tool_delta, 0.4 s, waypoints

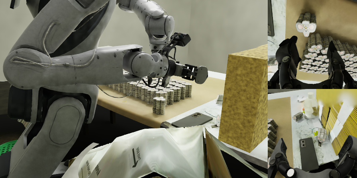R 220 221 865, 86 23 45, 46 -2 -89, 121. L 100 313 1018, -1 100 0, -89 0 46, 59. Camera 439, 0 31 95, 100 0 0

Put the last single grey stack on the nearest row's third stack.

L509481503500499504501
